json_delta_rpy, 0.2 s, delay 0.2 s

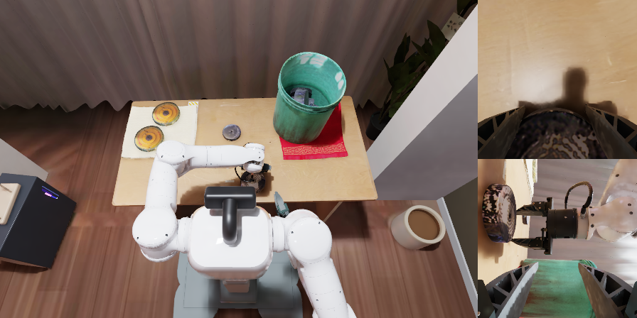R 241 -169 113, 93 35 14, -16 3 99, 47. L 401 -85 22, 26 -4 -96, -15 -99 0, 68. Camera -191 -34 1238, 47 1 -88, 0 -100 -2

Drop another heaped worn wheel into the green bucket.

{"right": {"position": {"x": -14.5, "y": 11.1, "z": -19.2}, "rotation": {"roll": -0.1, "pitch": 4.3, "yaw": -0.7}, "grip": 0.57}, "left": {"position": {"x": -22.3, "y": -1.6, "z": 0.4}, "rotation": {"roll": -0.2, "pitch": -0.2, "yaw": -1.2}, "grip": 0.83}}
